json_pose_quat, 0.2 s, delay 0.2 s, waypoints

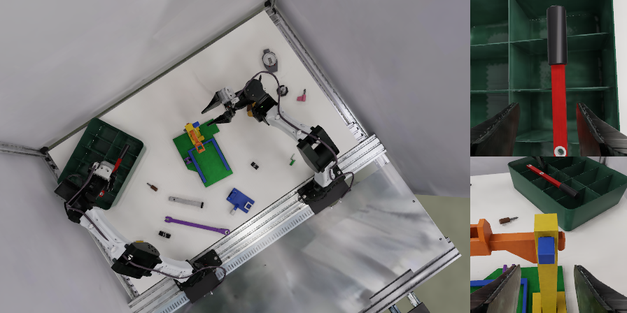R 448 -64 240, 15 99 1, 99 -15 -2, 45. L 513 341 145, 46 -67 -59, -87 -45 -18, 44. Camera 205 -15 1425, 6 -4 -100, -56 -83 0
{"right": {"position": [0.448, -0.064, 0.240], "rotation": [0.468, -0.537, -0.454, -0.536], "gripper": 0.045}, "left": {"position": [0.513, 0.341, 0.145], "rotation": [0.164, 0.738, -0.498, 0.424], "gripper": 0.044}}

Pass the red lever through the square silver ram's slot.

{"right": {"position": [0.447, -0.064, 0.240], "rotation": [0.466, -0.538, -0.453, -0.537]}, "left": {"position": [0.504, 0.352, 0.131], "rotation": [0.228, 0.732, -0.466, 0.443]}}
